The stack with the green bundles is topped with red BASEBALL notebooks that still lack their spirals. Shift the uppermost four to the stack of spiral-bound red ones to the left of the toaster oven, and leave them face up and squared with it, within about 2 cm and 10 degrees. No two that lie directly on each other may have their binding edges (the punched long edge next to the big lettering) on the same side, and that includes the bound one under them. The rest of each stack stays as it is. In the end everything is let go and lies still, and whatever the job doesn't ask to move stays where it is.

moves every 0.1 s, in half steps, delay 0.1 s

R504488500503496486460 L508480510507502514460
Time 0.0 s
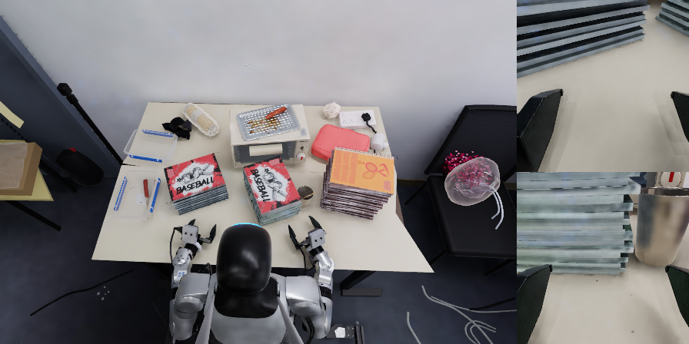C559 R530751346458502591591505542082e538736263 L445756348531527591595490471082e438736262

R508476502507492472460 L517458517515504529460
R510466502510488460460 L523444523520506539465
R512468499510488458460 L523442525522506541484
R514468499510490458465 L523442525522506541494
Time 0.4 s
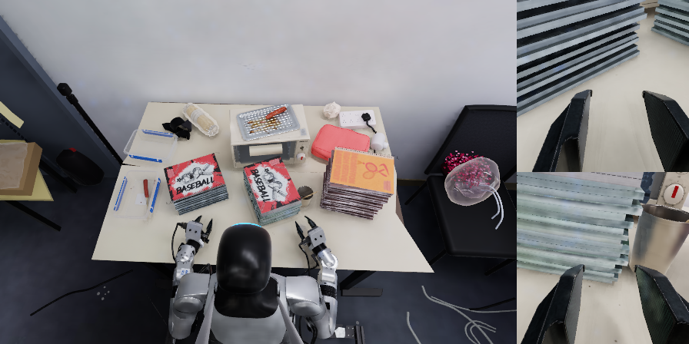C559 R532747346453507588586484548018e542734263 L448748352529523593594511468033e436736264

R516468501508490460482 L523442525522506541500
R516466501508490460500 L523444523520506541500
R516466501510490458500 L523446523520504541500
R514466499510488458500 L525452519520506541500
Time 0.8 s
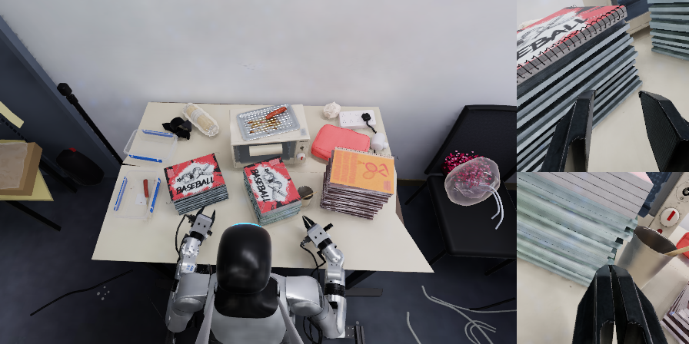C559 R534741347449514585576461552000e548731263 L452738356528517594587538467033e433736269

R516466501510488458500 L527456515520508541500
R516468503510488460500 L531466511518512541500
R514470507510488460500 L532472507518514539500
R513470513512486459500 L534482502516518539500
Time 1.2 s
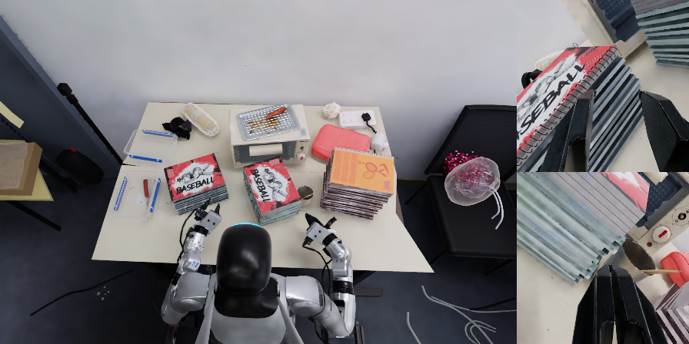C559 R536736347446523581559441555000e553727265 L458732358532514594572561466033e430735274

R509470518514484461500 L538486500516520537500
R509474524514484461500 L542488498516522537500
R509480526514484461500 L542490496516524537500
R507482528512482461500 L540492496514524539500
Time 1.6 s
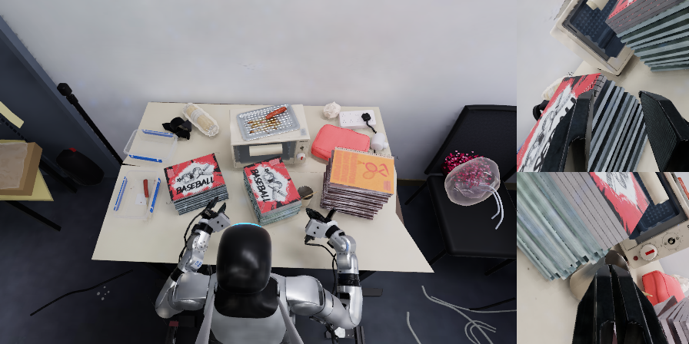C559 R536731351443529577536425555000e557724271 L465730358541514590552578464033e426733278

R507484528512482463500 L540492496514522539500
R507486530512482463500 L540492496514522539500
R505488530512482463500 L540492496516522539500
R503492530514480463500 L538492496516522537500
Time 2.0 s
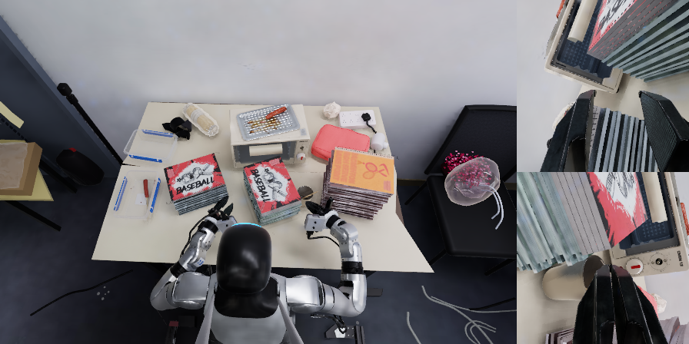C559 R535728356440535572511415551000e560721278 L473729357551518584526590464033e423730283

R501494528514480465500 L538492496516522537500
R501498526513482467500 L534494498514520535500
R501498522513484473500 L528494499513516531500
R503500520511488477500 L522494501511512528500
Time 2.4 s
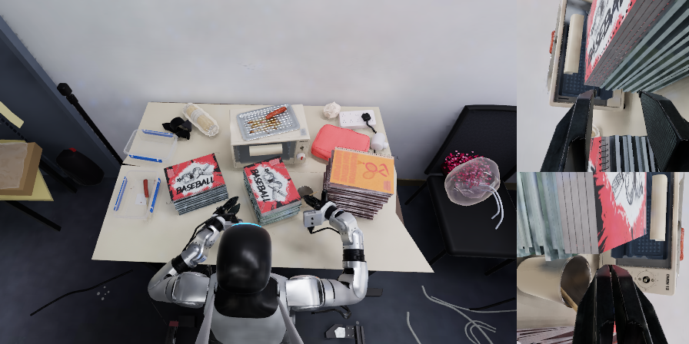C559 R534728360439542567488411544000e561718285 L480728355559523578503595469032e422728289

R507496514507494486500 L510496504507506518500
R507494514507496488500 L508494504507506514500
R505490516508494490500 L508494504507506514500
R503490518509494488500 L510490506511508516500
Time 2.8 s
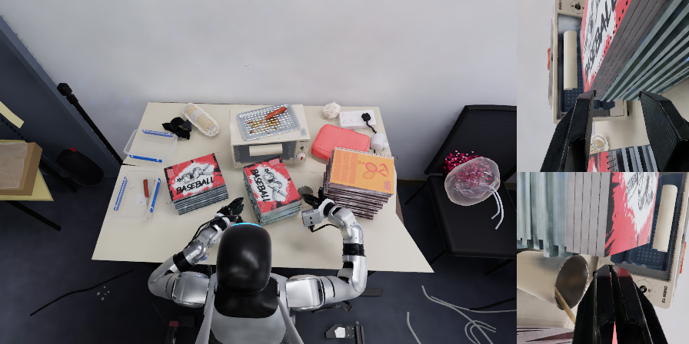C559 R533729362438545565477411540000e561717289 L483728355561527575492596472032e422727292

R505492518509494488500 L510492506509506518500
R505492516509494488500 L508494506509506518500
R507490514508496494500 L504494506507502512500
R506490510 L498494508506500506500
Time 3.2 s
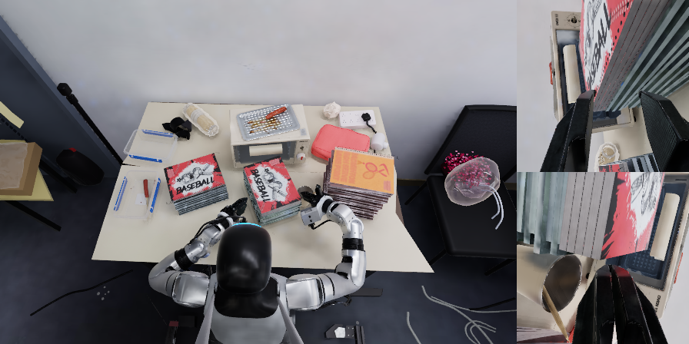C559 R532730364438547563469412535000e560716292 L486728354563530572483595475032e422726295

R508488508 L494492510
R508484508 L494490510
R508484508 L494488510
R508484508 L492488510
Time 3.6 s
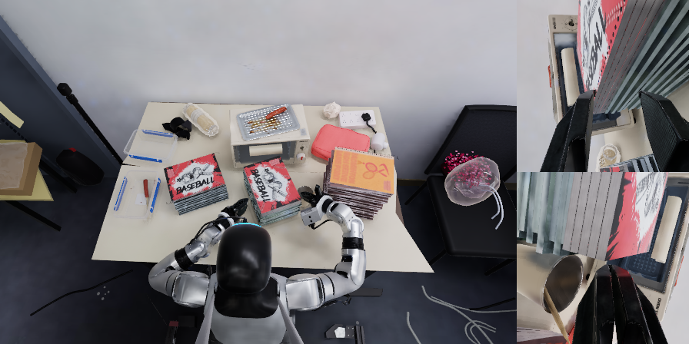C559 R532730364438547563468412535000e560716292 L486728354563530572482595476032e422726295

R506486506 L492492508
R504490504 L494494506e504506498
R502492504 L496496504
R500496502
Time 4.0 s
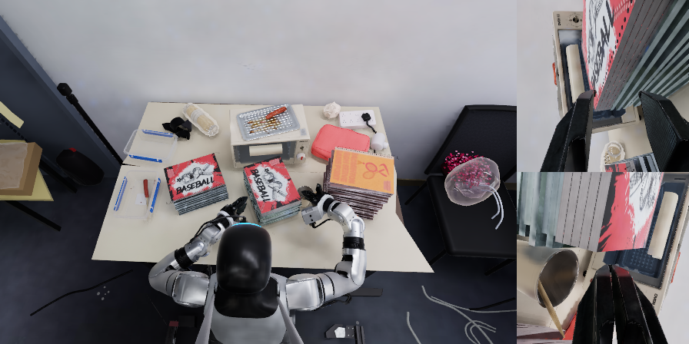C559 R533728364438546564469411534000e560716293 L485727355562528573482596478032e422726295

hold
hold
hold
hold
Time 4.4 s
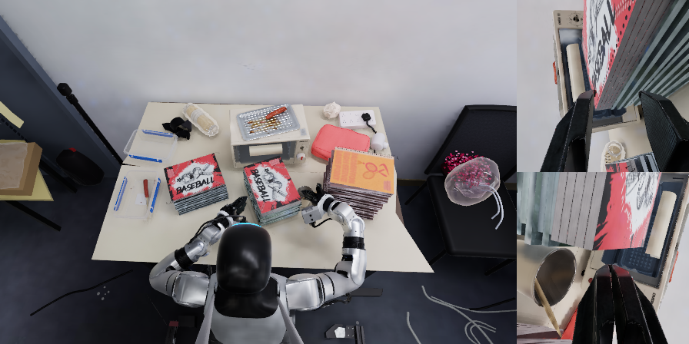C559 R533728364438546564469411534000e561715293 L485727355562529573482596478032e422726295

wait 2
Re516474493
Re528448491
R498506498e530430493
R492506498e520440499
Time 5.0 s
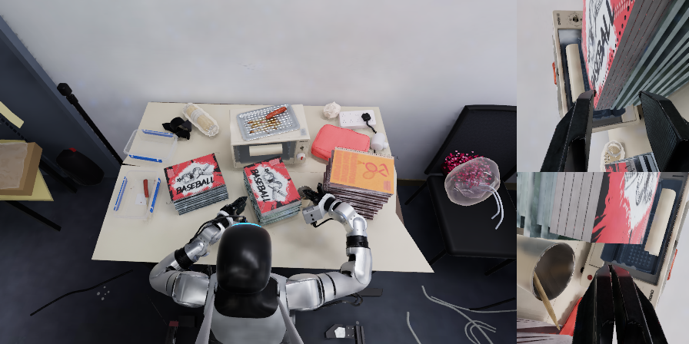C559 R533727365438546564468411533000e563710292 L485727355562529573482596477032e422726295

R500506496
R506506498
R510496502
R512498501
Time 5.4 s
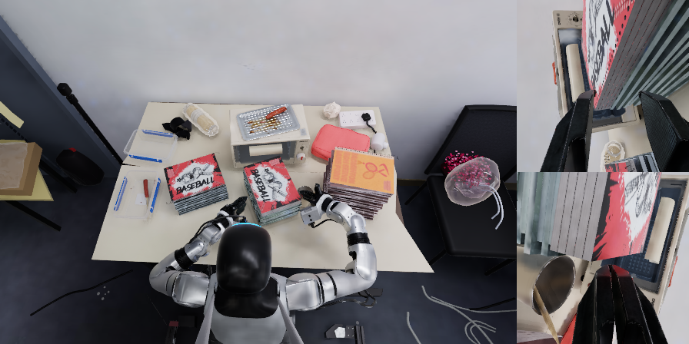C559 R532728364438546563469411534000e565705292 L485727355562529573482596477032e422726295

R506498502
R502496502
R502496502
hold
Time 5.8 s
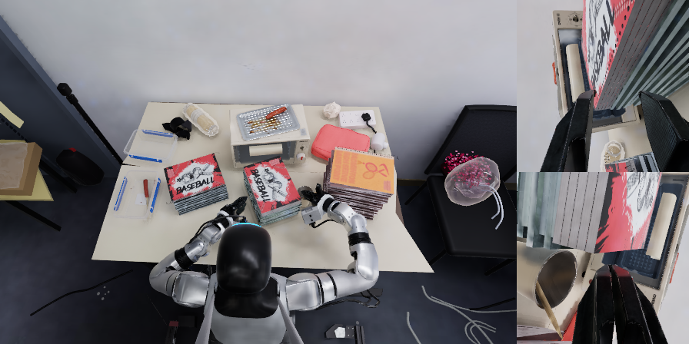C559 R532728364438546563469411534000e565704292 L485727355562529573482596477032e422726295

hold
hold
hold
R498504500 L504502502508494494500
R496506498 L508506502515488487500
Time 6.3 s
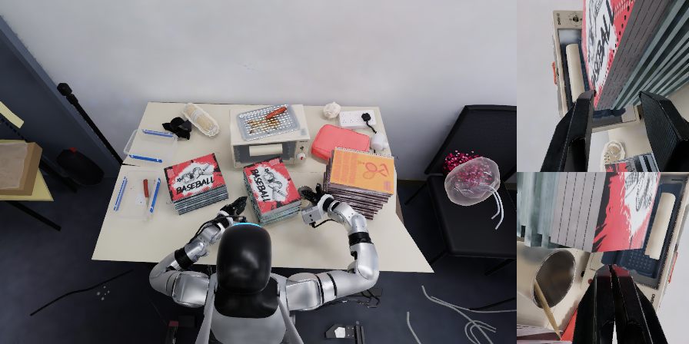C559 R532728364438546564469411533000e565704292 L485727355562528574483596478032e423727294

R490506496 L510508504521486485500
R486508493 L508506504525484485500
R486506493 L508506504525486485500
R486504493 L510506502525486485500
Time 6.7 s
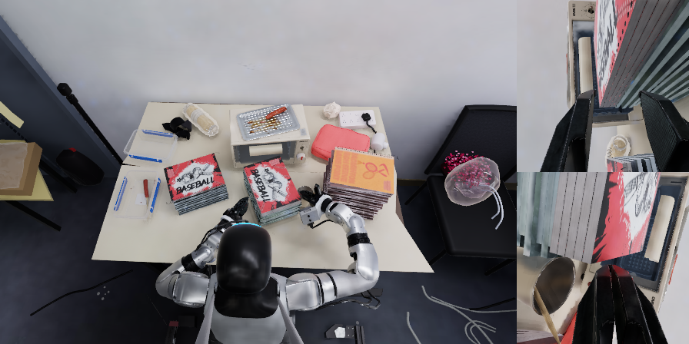C559 R530729364438545564470411534000e565704291 L487729356556511582495599490032e427732290

R486502495 L508504500518492491500
R484502493 L506502498508496496500
R488502495 L504500496
R494502496 L504500496
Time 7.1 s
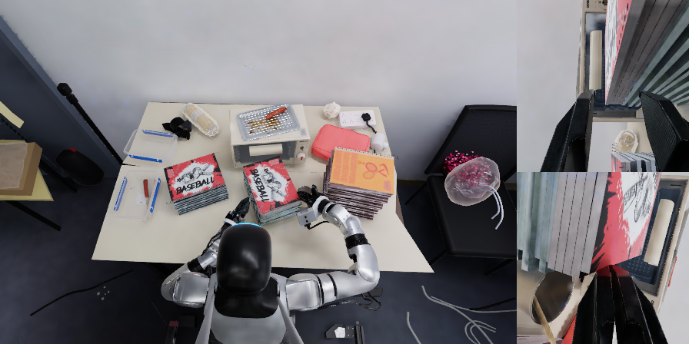C559 R528728363438545564470411533000e566704290 L487729357553503585499600497032e430734288

L504500496
R500502498 L504500496
L504500496
R500502498 L502500496
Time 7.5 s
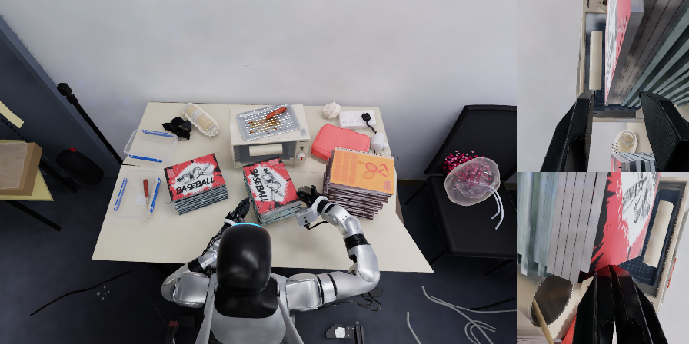C559 R528728363438545564470411534000e566704290 L487729356553503585499600497032e430734288

R500502498
R498504498
R500504498
hold
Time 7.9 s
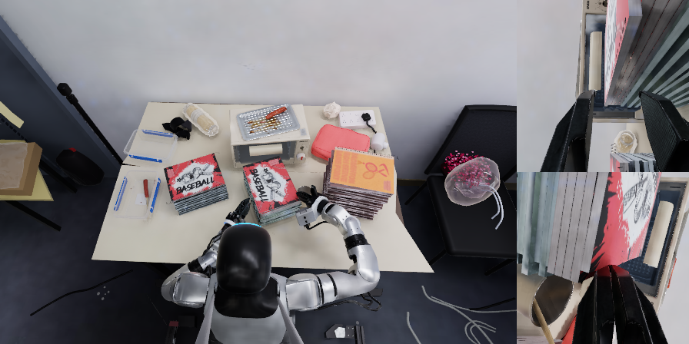C559 R528728363438545564469411534000e566704290 L488729356553503585499600497032e430734288

hold
R490502494
R480504491
R467504489
R465502488
R465502488
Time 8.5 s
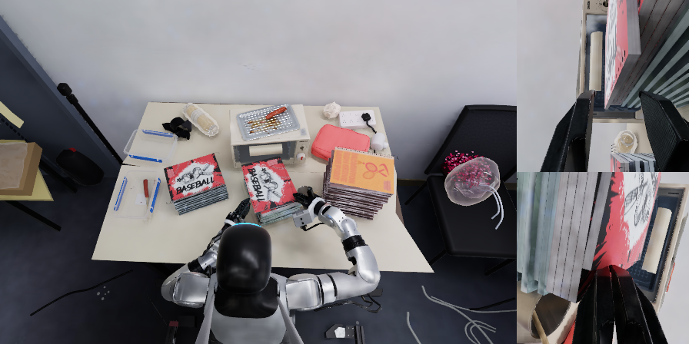C559 R524729361438545564470411533000e566705289 L488729356553503585499600497032e430734288

R467502487
R478502493
R490502496
R498504498
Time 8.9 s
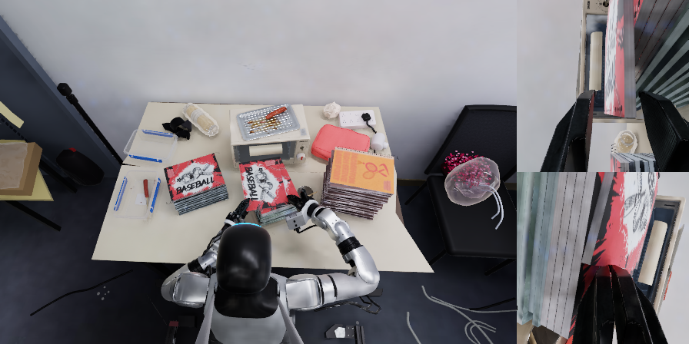C559 R520728360438545564470411533000e566706289 L488729356553503585499600497032e430734288

R500504500
R502502500
R512488503
R524470507
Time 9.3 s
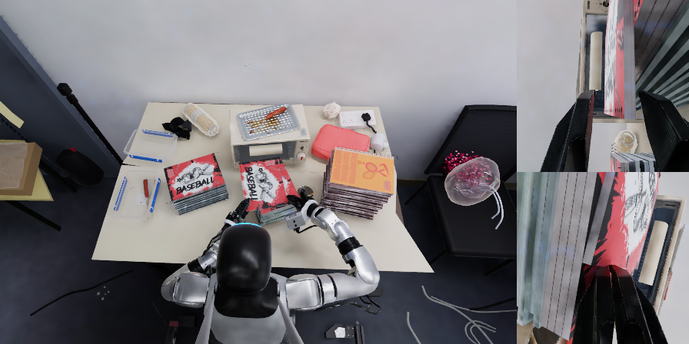C559 R520729360438546564469411534000e566705289 L488729356553503585499600497032e430734288

R520472509
R510480506
R502492504
R502492504
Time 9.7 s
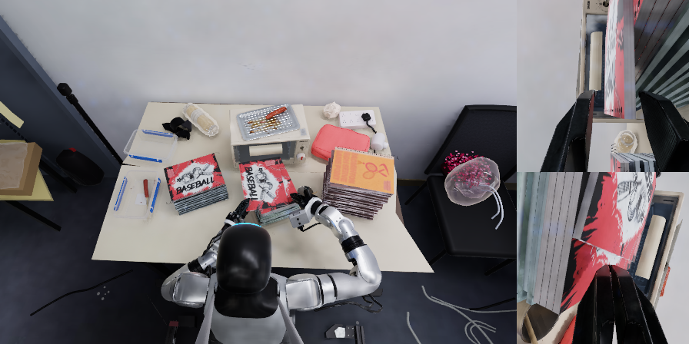C559 R522726360438546564468411534000e566703289 L488729356553503585499600497032e430734288

R502494504
R502494504
R502494504
R500496502
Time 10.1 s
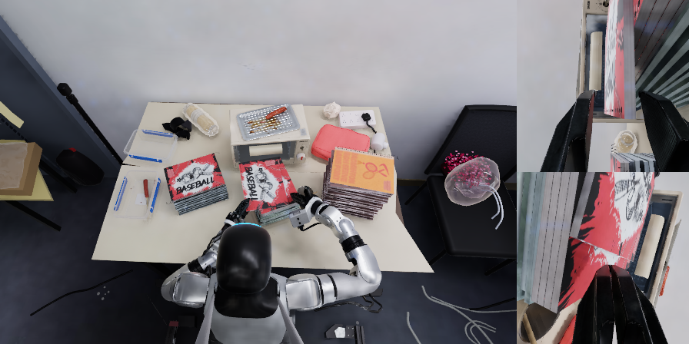C559 R523725361438546564469411534000e566703289 L488729356553503585499600497032e430734288

hold
hold
hold
R505496482502488502532 L500500500500500500467
R510494463506476506532 L500500500500500500467
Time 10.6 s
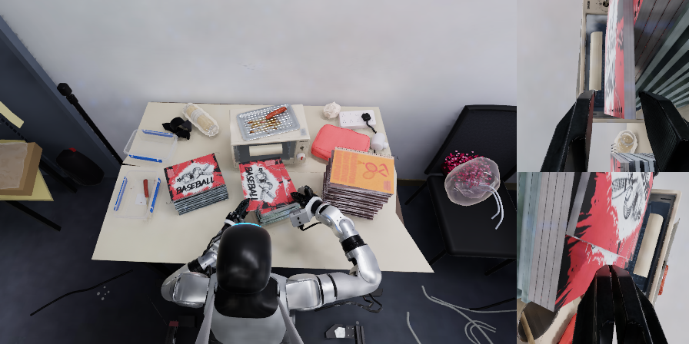C559 R523725360437545563468411533009e566703289 L488729356553503585499600497018e430734288

R510494454509470512522 L500500502500500502482
R506492452509468514500 L500504502498500502495
R492496450511470514500 L485492489498512502495
R482500451511472516500 L469480477498524502495
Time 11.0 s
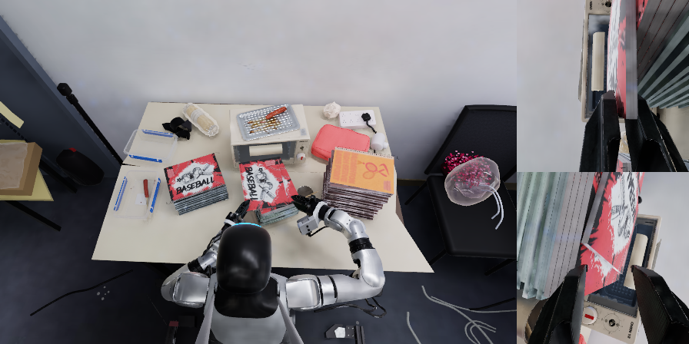C559 R524723352423537553471407522031e567702286 L487729356554502584498600499005e427732287

R464504450513474519500 L459474468498536498495
R456506452513476521500 L462476464498540494495
R448508450513478521500 L462480462500544492495
R444506450513478523500 L460482464500546490495
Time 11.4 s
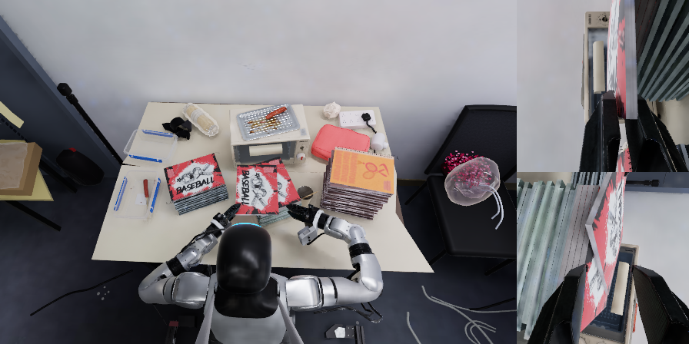C559 R516724344413521544482402511031e566707284 L478727349571505570494600498005e415720285

R442506451513478523500 L454484466500544490495
R446506452513478521500 L455484468500542490495
R462508466507484512500 L467484479500526492495
R465510486502490506500 L469484483500524492495
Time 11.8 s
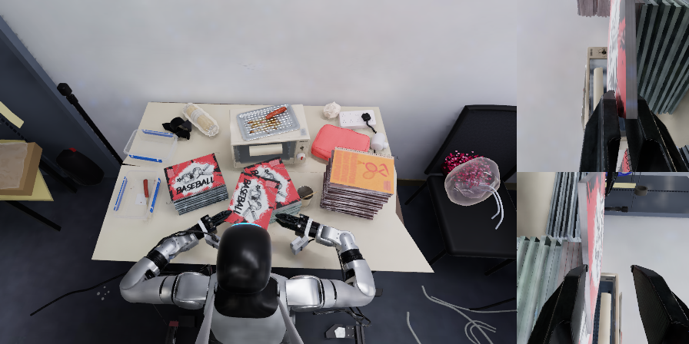C559 R507723338406506534495400502031e564714283 L471727343586505550495600498005e410709285

R464508500500496504500 L467484483502524494495
R460510504500498504500 L463484486504524494495
R474510501 L476486491502514494495
R478510499498498502500 L480486495502512494495
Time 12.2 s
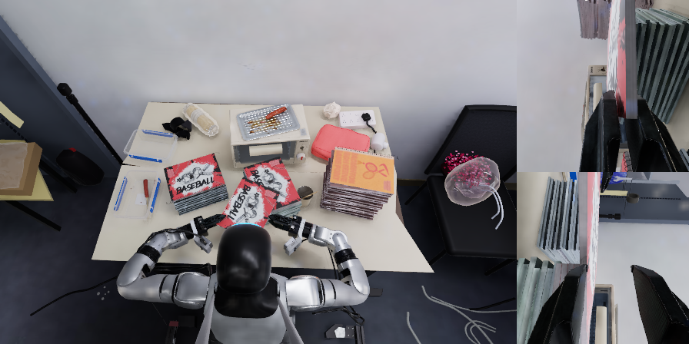C559 R502723338406502533498400501031e562718284 L467727339593505537496600498005e409706287

R478510499 L480486497502510496495
R476508501 L478484495504512496495
R478508503500498500500 L482484491502514494495
R480506503 L485484487500514494495
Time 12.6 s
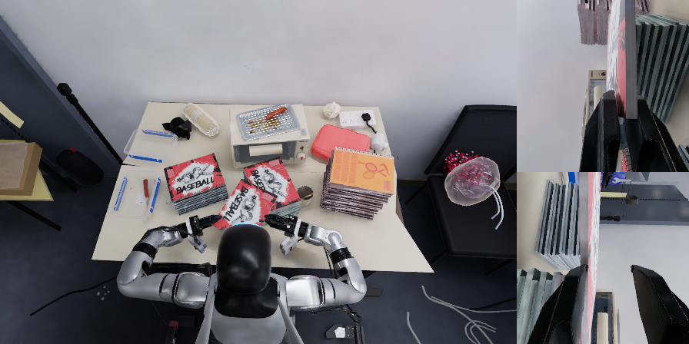C559 R499724338405502532499400501031e560719286 L463727340594505533495600500005e409705288

R480506505500500502500 L489486482498516492495
R482506507 L491486480498516492495
R486506501 L492484494500508494495
R492506498 L496484498500504492495
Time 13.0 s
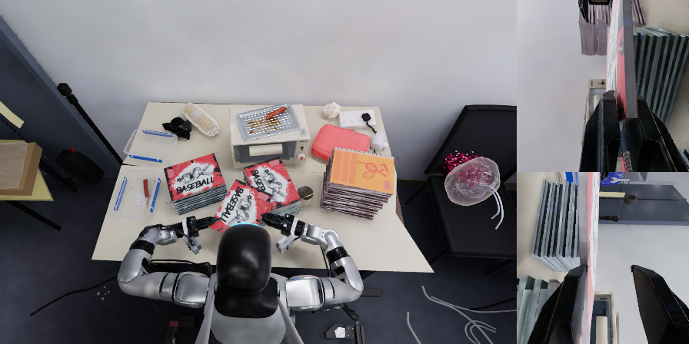C559 R497724340405500532500400500031e559721287 L462727337597505525495600499005e409705290

R494506496 L498484502502500492495
R494506496 L498484502502500492495
R494506496 L498484502502500494495
R494506496 L500482504502500494495
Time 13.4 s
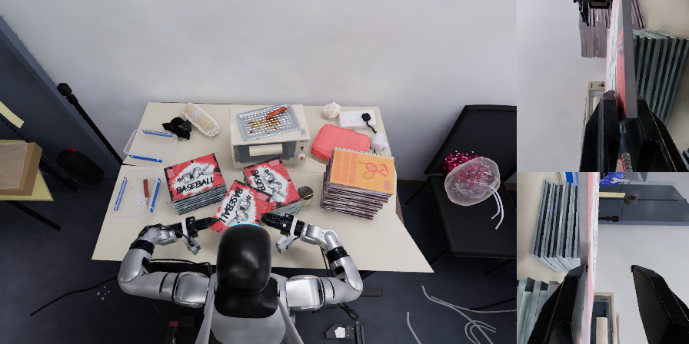C559 R496724340405500532500400500031e559721287 L462727337597505525495600499005e409705290

R494504496 L500484502502500494495
R496504496 L500484502502500494495
R496502496 L500484502502500494495
R498502496 L502488502
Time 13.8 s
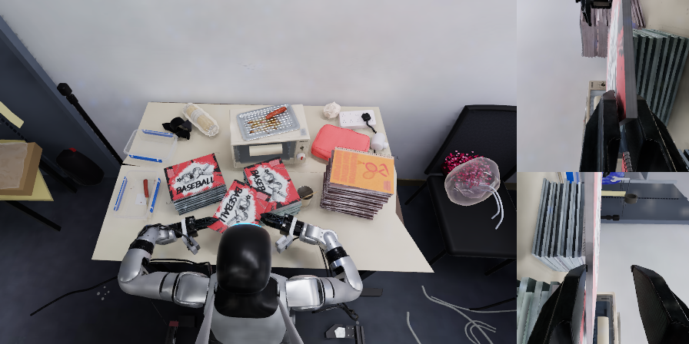C559 R496725340405501532499400501031e559721287 L462725336597501523499600498005e409705290

L496502508
L496506508
L496504506
L498506504
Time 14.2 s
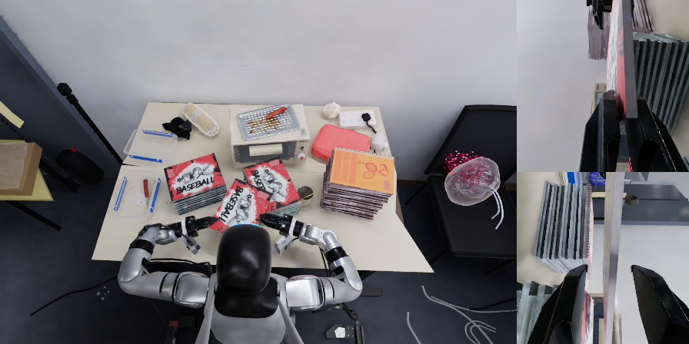C559 R496725340405501532499400501031e559721287 L462724337597501524499600499005e409705290

L500504500
hold
hold
hold
